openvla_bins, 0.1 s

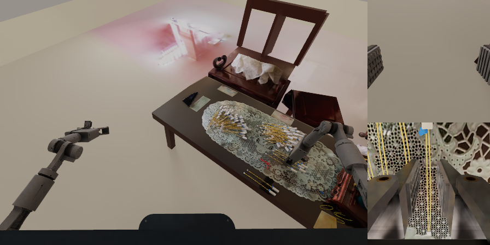R 549 212 934, 1 60 80, -66 61 -45, 16. L -442 31 913, -2 -15 99, 100 -1 2, 81. Base. Camera 912, -1 -61 -79

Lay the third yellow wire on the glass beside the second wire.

127 129 129 127 128 128 57 128 128 128 128 128 128 255 128 128 128
